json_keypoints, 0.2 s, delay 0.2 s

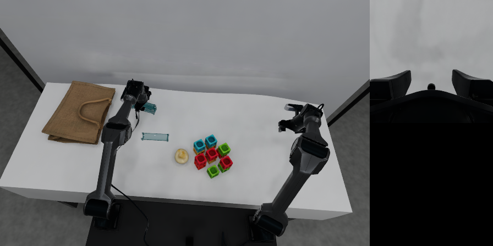R 442 -483 133, 17 -1 -99, 5 100 0, 69. L 581 258 71, 25 0 -97, -94 26 -24, 63. Camera -121 2 1101, 50 2 -86, 7 -100 2
{"right": {"points": [421.6, -481.8, 251.0, 440.1, -527.2, 132.7, 444.2, -438.0, 132.9]}, "left": {"points": [551.2, 257.8, 187.5, 542.4, 269.1, 61.3, 620.0, 247.5, 81.2]}}

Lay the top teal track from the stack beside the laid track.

{"right": {"points": [421.5, -481.7, 250.9, 440.0, -527.5, 132.6, 444.0, -437.5, 132.8]}, "left": {"points": [551.4, 257.1, 179.0, 540.4, 269.5, 52.9, 619.5, 247.4, 72.0]}}
